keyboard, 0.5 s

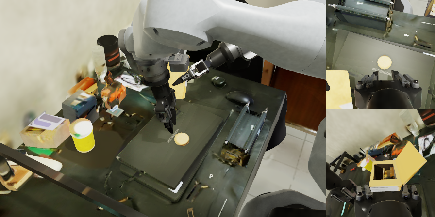R 44 640 766, -84 47 -27, 14 66 74, 64. L 31 686 629, 24 97 -6, -24 0 -97, 34. Camera 771, 0 70 72, 100 0 0

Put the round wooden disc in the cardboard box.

R> x41 L> d14 f28 s4 z24
